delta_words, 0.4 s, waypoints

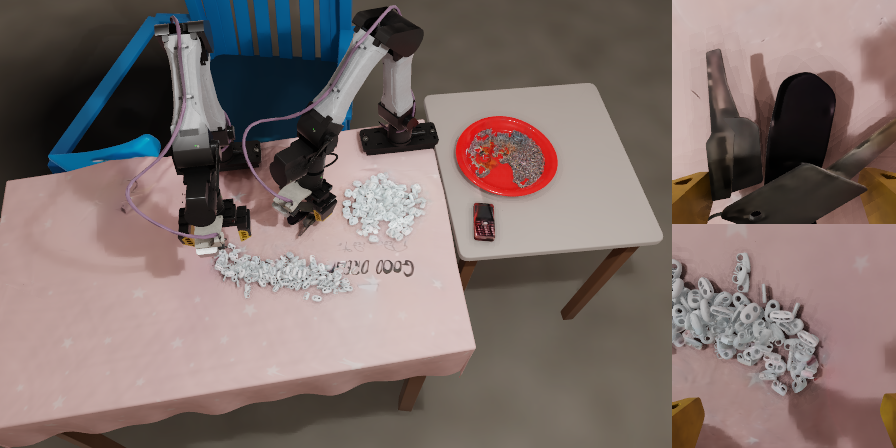R -266 1059 607, 3 97 -23, -99 0 -13, 93. L -84 1131 732, -14 97 -18, -80 0 61, 73. Camera 1239, -1 85 52, 100 1 0

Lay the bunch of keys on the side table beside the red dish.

R right 0 open 1 L right 54 up 35 near 23 tipnear 1 ccw 18 close 4
